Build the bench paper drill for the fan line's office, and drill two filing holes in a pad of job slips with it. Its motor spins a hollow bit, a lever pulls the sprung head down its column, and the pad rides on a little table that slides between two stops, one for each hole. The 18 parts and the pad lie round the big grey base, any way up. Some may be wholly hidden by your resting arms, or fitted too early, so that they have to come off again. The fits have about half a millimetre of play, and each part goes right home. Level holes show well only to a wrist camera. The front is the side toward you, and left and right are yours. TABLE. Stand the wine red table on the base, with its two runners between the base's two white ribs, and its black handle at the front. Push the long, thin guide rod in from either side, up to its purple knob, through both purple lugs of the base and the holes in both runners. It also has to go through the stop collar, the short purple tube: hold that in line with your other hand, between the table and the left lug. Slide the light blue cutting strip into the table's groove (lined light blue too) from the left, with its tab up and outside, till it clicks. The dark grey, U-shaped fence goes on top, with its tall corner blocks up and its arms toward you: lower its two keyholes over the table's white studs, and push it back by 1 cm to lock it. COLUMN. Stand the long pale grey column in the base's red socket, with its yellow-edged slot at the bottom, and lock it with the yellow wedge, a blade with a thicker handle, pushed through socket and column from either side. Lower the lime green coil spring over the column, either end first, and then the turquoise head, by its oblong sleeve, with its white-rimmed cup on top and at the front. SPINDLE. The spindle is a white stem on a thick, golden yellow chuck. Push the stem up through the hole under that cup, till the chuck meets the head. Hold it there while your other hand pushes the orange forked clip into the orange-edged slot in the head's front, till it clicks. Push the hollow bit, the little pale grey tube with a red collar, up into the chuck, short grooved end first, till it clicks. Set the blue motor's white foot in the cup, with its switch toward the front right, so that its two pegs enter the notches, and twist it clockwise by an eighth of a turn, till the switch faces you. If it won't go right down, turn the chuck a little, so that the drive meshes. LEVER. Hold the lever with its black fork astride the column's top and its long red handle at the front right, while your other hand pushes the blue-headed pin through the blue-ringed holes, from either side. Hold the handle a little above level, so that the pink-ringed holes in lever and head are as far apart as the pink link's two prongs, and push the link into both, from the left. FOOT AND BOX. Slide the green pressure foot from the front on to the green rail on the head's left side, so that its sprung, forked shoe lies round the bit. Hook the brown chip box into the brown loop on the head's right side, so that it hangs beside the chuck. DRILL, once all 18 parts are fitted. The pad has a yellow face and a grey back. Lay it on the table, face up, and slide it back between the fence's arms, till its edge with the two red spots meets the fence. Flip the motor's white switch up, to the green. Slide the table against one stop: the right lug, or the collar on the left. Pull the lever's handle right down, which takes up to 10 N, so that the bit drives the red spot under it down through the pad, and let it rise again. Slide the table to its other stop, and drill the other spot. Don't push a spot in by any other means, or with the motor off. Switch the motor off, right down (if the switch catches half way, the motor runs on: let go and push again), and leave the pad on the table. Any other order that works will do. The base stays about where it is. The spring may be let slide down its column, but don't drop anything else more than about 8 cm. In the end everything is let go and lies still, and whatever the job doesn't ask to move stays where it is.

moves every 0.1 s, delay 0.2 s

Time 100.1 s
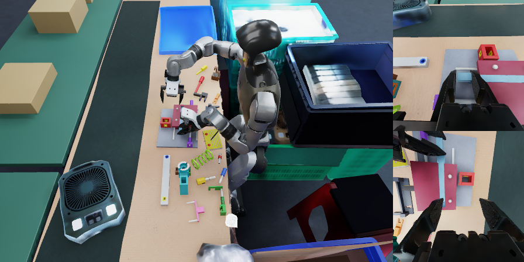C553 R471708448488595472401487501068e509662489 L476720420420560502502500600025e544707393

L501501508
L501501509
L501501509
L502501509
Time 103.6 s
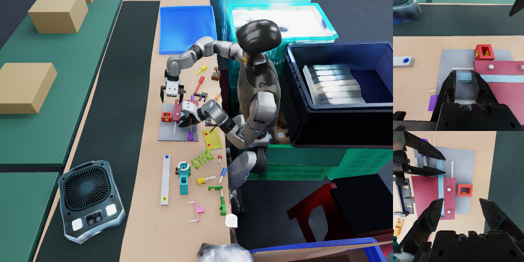C553 R471708448488595472401487501068e509662489 L477720430420560505505498600025e543706399

hold
L501499500
L500500499
L499501499
L498501499
L498501498
L497500498
L497499498
L498499497
L499499497
L500499497
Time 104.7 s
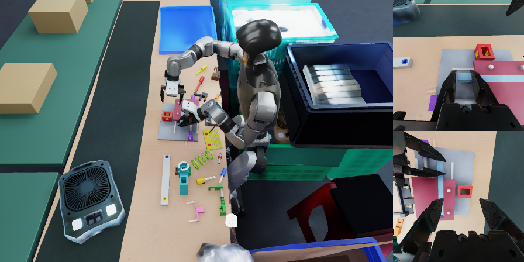C553 R471708448488595472401487501068e509662489 L477720431420560506506498600025e543706399

L500499497
L500500497
L499501497
L499501499
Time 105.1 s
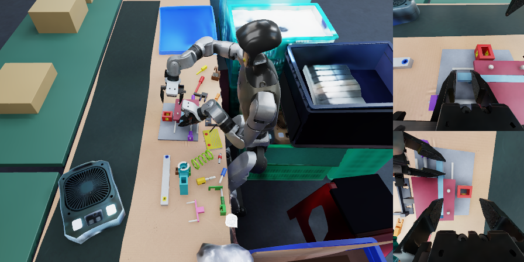C553 R471708448488595472401487501068e509662489 L477720431420560506506498600025e543706399

L499501501
Re500500500 Le499500501
L499500502
Re500500500 Le497499499
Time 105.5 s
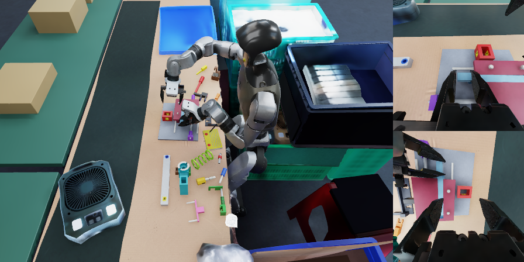C553 R471708448488595472401487501068e509662489 L477720432420560506506498600025e543706399

L499500502499498500490
L499501503
L499501503
Re500500500 Le497499498
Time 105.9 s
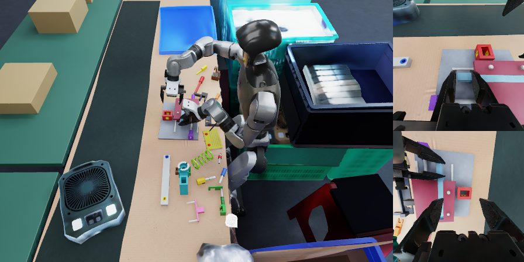C553 R471708448488595472401487501068e509662489 L477720433420560505505498600025e542706400

L499500502500499500490
L500500503501500500490
L500500503
Re500500500 L500500503e498500498
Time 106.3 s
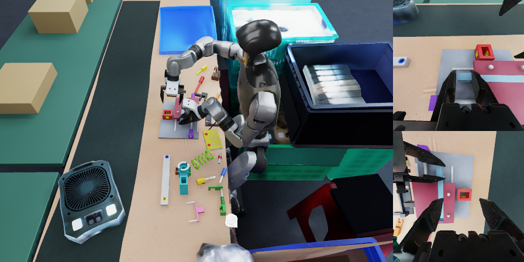C553 R471708448488595472401487501068e509662489 L477720434420560505505498600025e541706400

L500500504501501500490
L500499505
L500499505502501500490
L499499505
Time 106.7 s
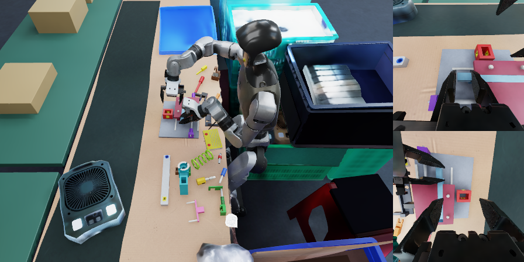C553 R471708448488595472401487501068e509662489 L478720435421560506506498600025e541706400

L499498504
L499498503
L499498502
L498498501
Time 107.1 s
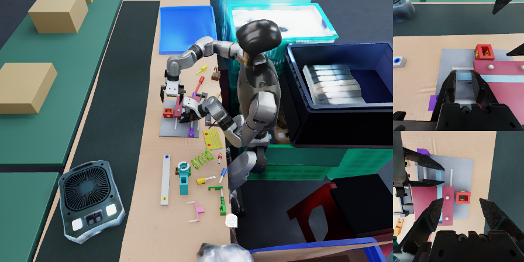C553 R471708448488595472401487501068e509662489 L478720436421561507506498600025e541706400

L498498501
L498498501
L498498501
hold
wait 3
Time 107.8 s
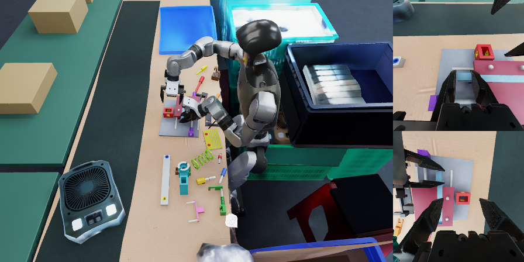C553 R471708448488595472401487501068e510661490 L478720437421561507507497600025e540706400

hold
R505493512496500499500
R510486524492501498500
R513484524491500498500
R515493521489498498489
R516503524487498497489
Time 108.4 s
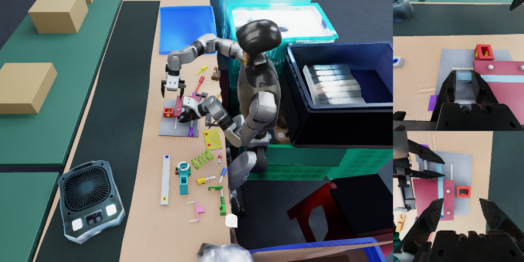C553 R472705455488594468401488505068e513661495 L478720437421560508507496600025e540706400

R514507526487499497493
R512508524486499499489
R511512526486500499490
R509510520488500499495
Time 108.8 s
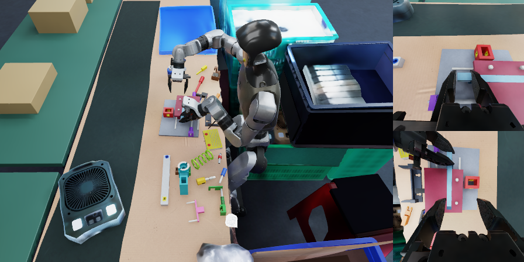C553 R478708466493589454400495505053e523662504 L478720437421560508507496600025e540706400

R507511518488500500491
R508514518489500499492
R508516520490501499495
R504509512493501500500
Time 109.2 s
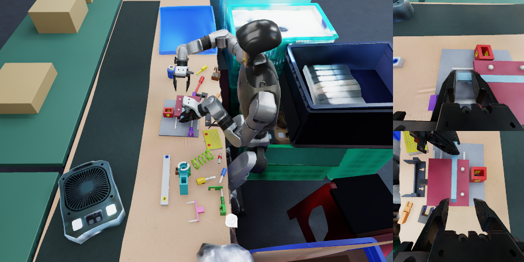C553 R482714473495582443400498506041e528665507 L478720437421560508507496600025e540706400

R503509507495501500500
R503511504496501500500
R504513504496501499500
R503511504497501499500
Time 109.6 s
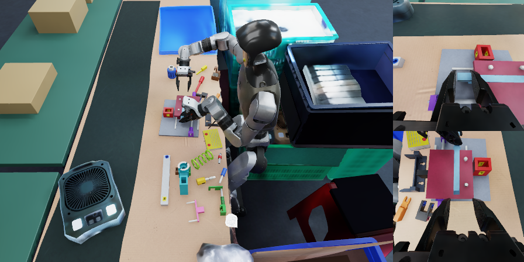C553 R483718477494578438400498507041e530668507 L478720437421560508507496600025e540706400

R503509503
R503508503498500499500
R504508504
R504509504498501499500
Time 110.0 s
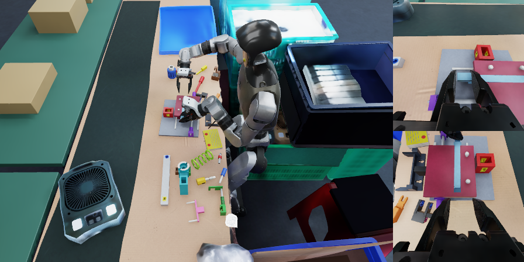C553 R484721477494576435400499507041e530671507 L478720437421560508507496600025e540706400

R504509505
R504508503
R503505503
R503503502
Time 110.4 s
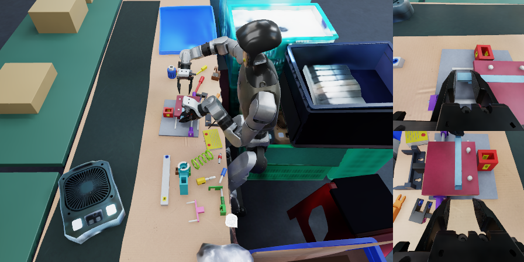C553 R484723478494575434400499508041e530672506 L478720437421560508507496600025e540706400

R503503502
R503503502
R503503502
R502502501
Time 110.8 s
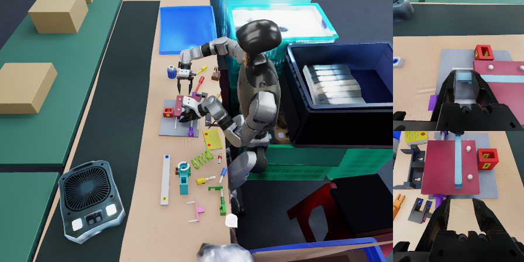C553 R485723478494575434400499508041e530673506 L478720437421560508507496600025e540706400

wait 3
R500500499
R500500496
R500499494
R500499493
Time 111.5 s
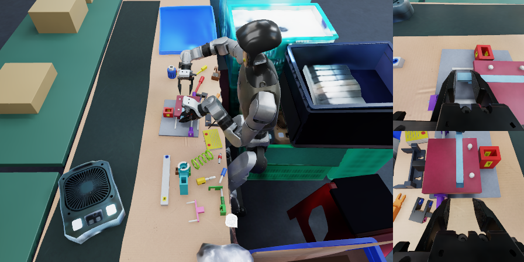C553 R485724478494575434400500509041e530673506 L478720437421560508507496600025e540706400

R500499495
R500500497
hold
Re499500499 Le499500497
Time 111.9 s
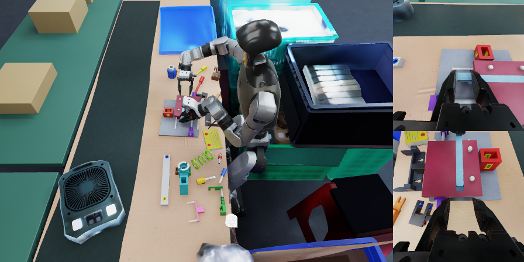C553 R485724477494575434400500509041e530673506 L478720437421560508507496600025e540706400

R500499498500499500500 L500500502
R500499496 L500500504501501500490
R499499495499498500500 L501501505
R499499496e498500499 L501501505e497499499
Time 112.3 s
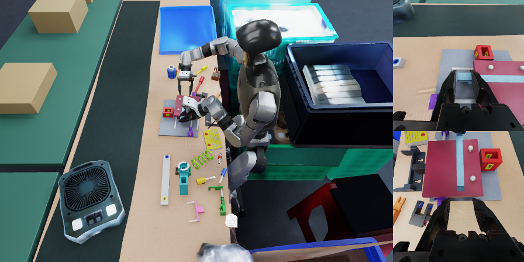C553 R485724476495575434400501509041e530672506 L478719437420560507507496600025e540705400

R498498495 L502500506
R499498493 L502500508502502499490
R499497492497499501500 L503500509502503499490
R499496491496499501500 L503500510502503499490
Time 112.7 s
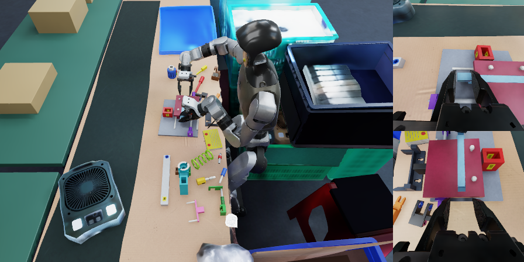C553 R485724476496576435400501508040e529672506 L477719437420560507506496600025e539705400

R499496491496498501500e499502499 L503500510502504499490e497499500
R499496489496498502500 L503500512503504499490
R498496489496498502500 L504499513503504499490
R499496489496498502500 L504499513503504499490
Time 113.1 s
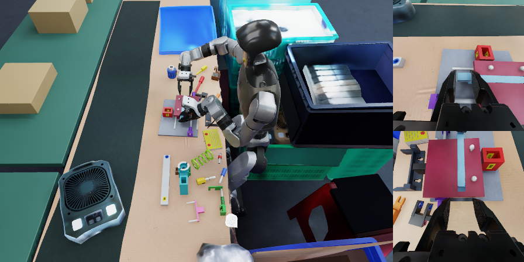C553 R485724476495576435400501508040e530672506 L477719437420560507506496600025e539705400

R499496489496498501500 L504499512503504499490
R499496489496498501500 L504499512503504499490
R499496489496498501500 L504499512503504499490
R498496489496498501500 L504499512503504499490
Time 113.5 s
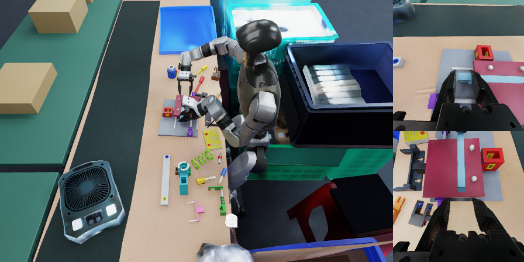C553 R485724476495576435400500508040e530672506 L477719437420560506505496600025e539705400

R499496489496498501500 L504499512503504500490
R498496490496498502500 L503499512503504500490
R498496489496498502500 L503499511503504500490
R499496490496498501500 L503499510502504499490
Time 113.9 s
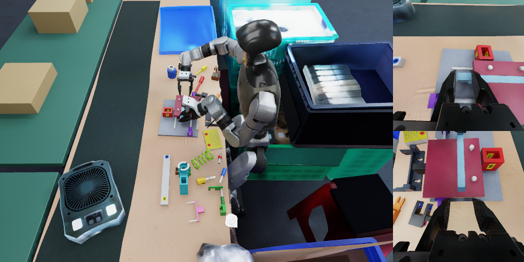C553 R485724476495576435400501508040e530672506 L477719437420560506505496600025e539705400

R499496490496498501500 L503499510502504499490
R499496490496498501500 L503500510502504499490
R498496490496498502500 L503500510503504499490
R498496490496498502500 L503499509502504499490
R498496490496498502500 L503499509502504499490
R499496490496498501500 L503499510502504499490
R499496490496498501500 L503499510502504500490
R498496490496498501500 L503500509502504500490
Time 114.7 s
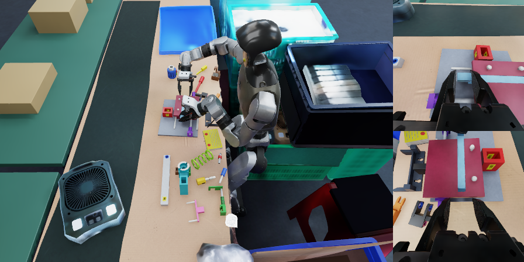C553 R485724476495576435400501508040e530672506 L477719438420560507505496600025e538705400

R498496490496498502500 L503499509502504500490
R498496490496498502500 L503499509502504500490
R498496490496498502500 L503500507502503500490
R499496491497498501500 L503500506
R499497492497499501500 L502500505
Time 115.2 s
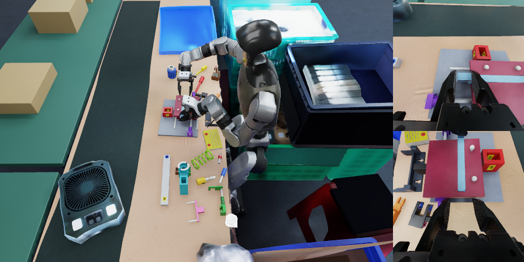C553 R485724476495575435400501508040e530672506 L477719439420560508507495600025e538705400

R499497492497499501500 L502500505
R499497492497498501500 L502500505
R499497494497499501500 L502500503501501499490
R500498496498499501500 L501500502
R500498497499499500500 L500501500500500499490
R500499499 L500501498
R500500501500500499500 L499501497499499500490
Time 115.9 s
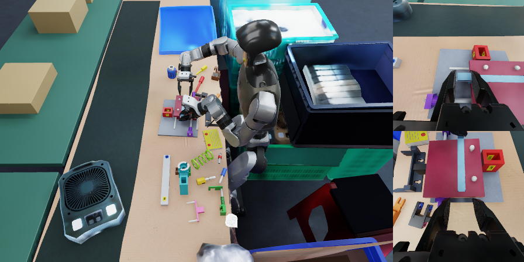C553 R485724476495575435400501508040e530672506 L477719439420560508507495600025e538705400

R500500502 L499501496
L499501496
L499501496
L499501496
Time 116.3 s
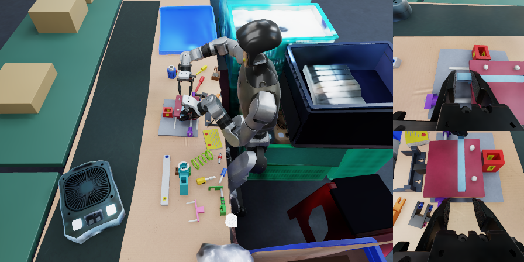C553 R485724476496575434400501508040e529673506 L477719439421560509507495600025e538705400

L499501496
L499501496
L499501496
L499501496
L499501497
L499501497
L500501497
L500501498
L500501498
L500501498
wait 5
R499504506502501500500 L500501499499499500514
R499507510503501500500 L500501499499499500511
R499508510504500500500 L499501499500499499508
R501508507504499500500 L503499499
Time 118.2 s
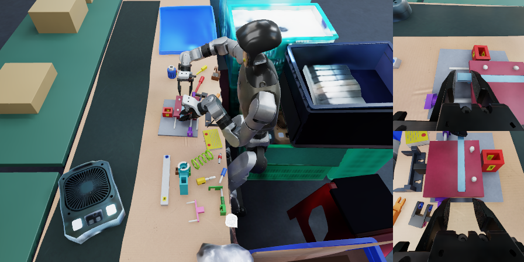C553 R484725477495575434400501509040e529673506 L477719439420560509507495600035e538705400

R501506504503499499500e499501499 L503499499e500500499
R501506502503499499500 L507497499
R500507502503500500500 L508497500
R501508502504500500500 L509496500
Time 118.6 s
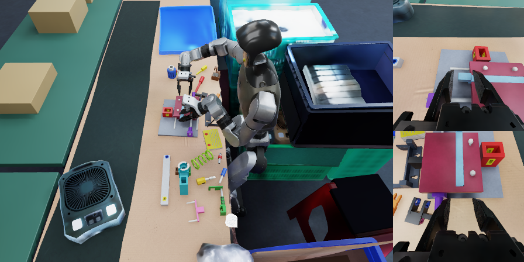C553 R484726478495577436400500508040e529673505 L478718438420560508506495600035e539705400

R501508502504500499500 L509497500
R502507502503500499500e499502499 L507499501e502501500
R501505501 L507499501
R500505502 L506499501
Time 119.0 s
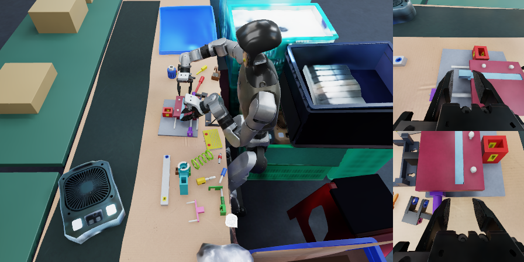C553 R484728478495579438400501509040e528674505 L480716438420560507505495600035e539705400

R501505502503499499500 L506499500
R501505503503499499500 L507499501
R501504503e499500500 L505500501e501500500
R501504502 L505500501
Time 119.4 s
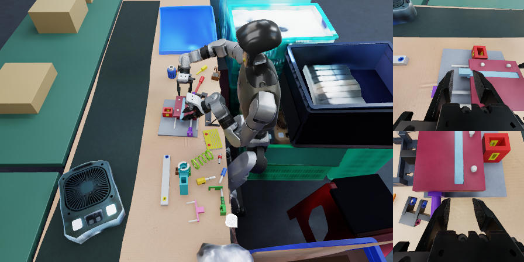C553 R484729478495579439400500508040e528674504 L481715437420560507505495600035e540706400

R501505502502500500500 L506500501
R501504501e500501500 L505500501e500500500
R501504501 L505500501
R501505502503500499500 L505500501
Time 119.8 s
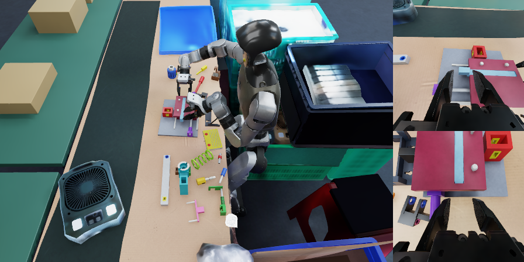C553 R484729478495580440400500508040e527674504 L482714437420560508505494600035e540706400

R502505502e500501499 L504500501e500500500
R502505502 L505500501
R501504500e500501499 L504501501e501500500
R501504501 L505500500
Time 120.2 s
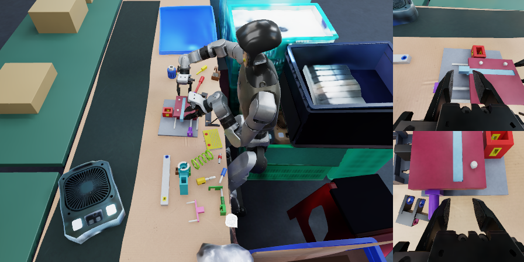C553 R483730479495580441400500509040e527674504 L483713437420559508505494600035e540706400

R501504502e500501499 L504501500e501500500
R501504502502499500500 L505501501499501499500
R501503501e500500500 L504501501e500500501
R501504501 L505501501
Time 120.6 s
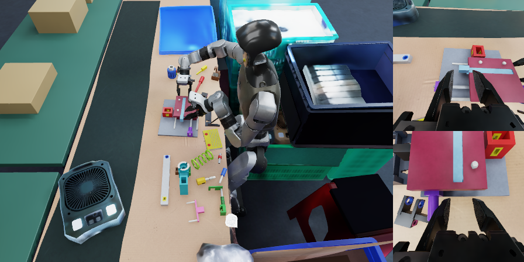C553 R483731478495580441400501509040e527675504 L484713437420559508505495600035e541706400

R501503501e500501500 L504501501e501500501
R501504502503499500500 L505500501
R501503502 L505501502
R500503502 L504501502
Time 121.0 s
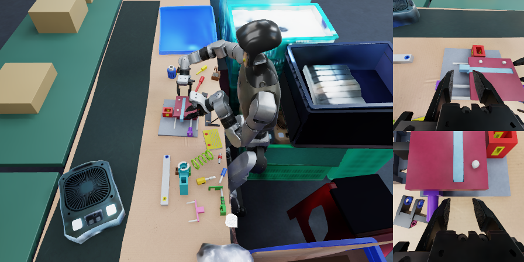C553 R483731478496581442400500508040e527675503 L485712437420559507506495600035e541706400

R501502501 L503502502
R501502501 L503502502
R501502501 L502502502
R501502501 L502503501
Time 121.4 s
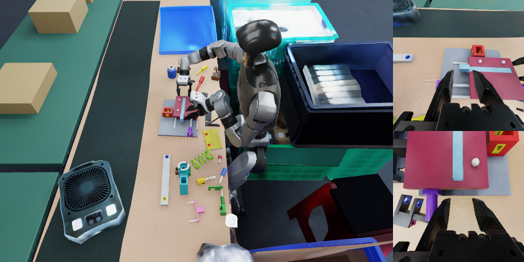C553 R483731479495582442400500508040e527675503 L485712437420559507505495600035e541706400

L502502501
L501502501
hold
hold
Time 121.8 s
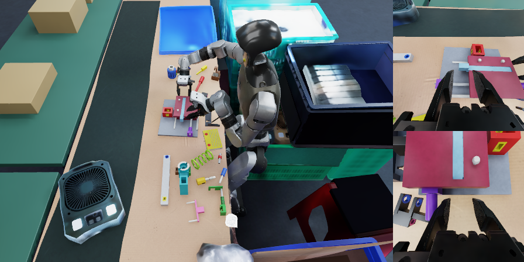C553 R483732479496582443400500508040e527675503 L486712437420560508506495600035e541706400

R500501497
R500501494
R499500489
R499500485499499500500
R498499482
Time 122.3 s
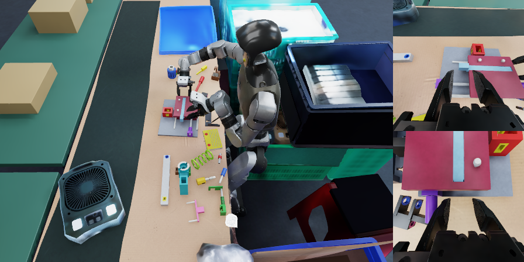C553 R483733478496583444400500508040e527675503 L486712437421560508506495600035e541706400

R496497477498497501500
R496497474498496501500
R496498474498496501500
R497498476498496500500
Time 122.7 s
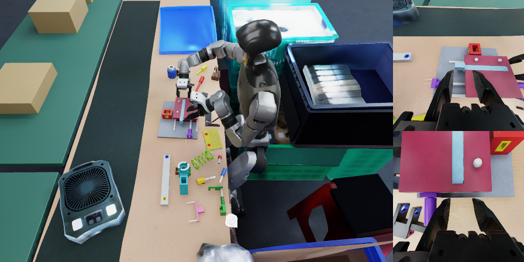C553 R483733473496583445400501507040e526675503 L486713437421560507506495600035e541706400

R497498476498496500500
R497498476498496500500
R497498475498496501500
R498497481498497501500
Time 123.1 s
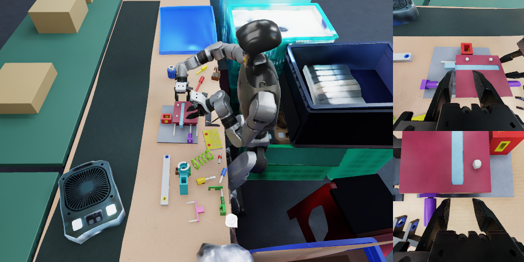C553 R482733467498583445400501505040e524676501 L486713437421560507506495600035e541706400

R499497488498497501500
R500497492498498501500
R500497493498498501500
R500497500
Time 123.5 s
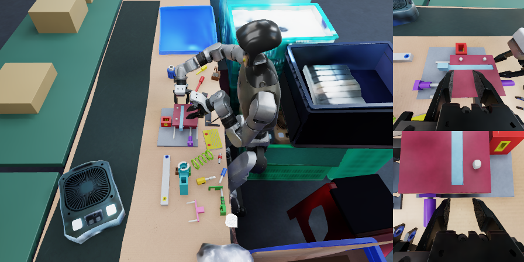C553 R481733464499583445400501504040e523676500 L486713437421560507506495600035e541706400

R501498506
R500498509499499501500
R499491514
R499483518
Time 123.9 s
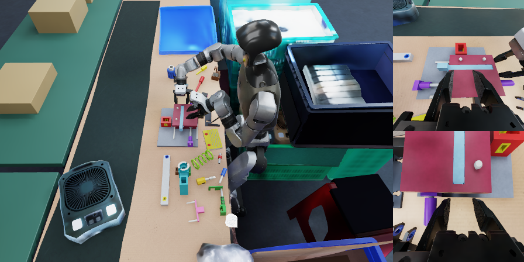C553 R481732464499582443400500501040e523676500 L486713437421560507506495600035e541706400

R499485513
R499491503
R499496500
R498497501
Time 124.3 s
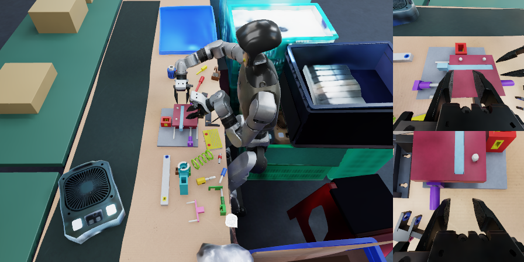C553 R482729468499583444400500501040e524674502 L486713437421560507506495600035e541706400

R498497502
R498497502
R498498502
R499499501
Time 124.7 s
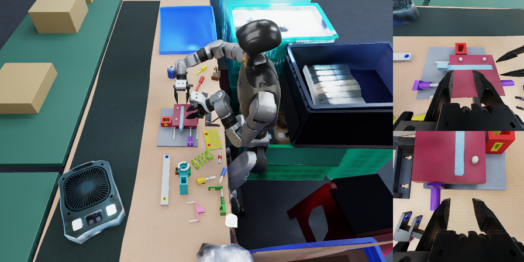C553 R481729468499583444400500501040e524674502 L486713437421560507506495600035e541706400

hold
hold
hold
hold
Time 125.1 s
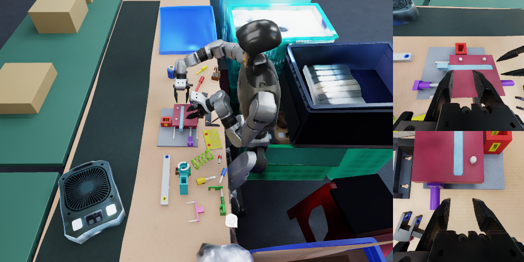C553 R481728468499583444400500502040e524674502 L486712437421560507506495600035e541706400

R502494501500500500507 L499496503499502501500
R502494501500500500507e502496503 L499496503e495498499
R503490501 L499495505499504501500
R504488500 L498495506499505502500
R505485501499500499500 L497493507499505503500
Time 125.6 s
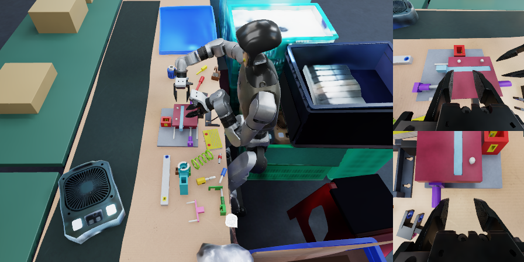C553 R481726469498583444400500503046e525672503 L485711439420559509509496600035e540705401

R506485500 L497493508499506503500
R505484500 L497493509499506502500
R504489499 L498495506499504501500
R508497500499500500523 L495497506498505502500
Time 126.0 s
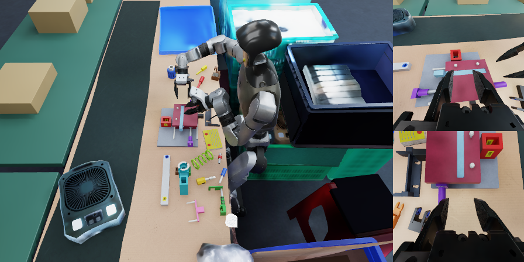C553 R483721470498583444400500503046e527669505 L484708441418555514515497599035e537704401

R511502501500500500523 L493496508498508504500
R514504503500499500513 L490495511497510505500
R513503502 L491496510497509504500
R508502501 L490497510496510505500e492496500
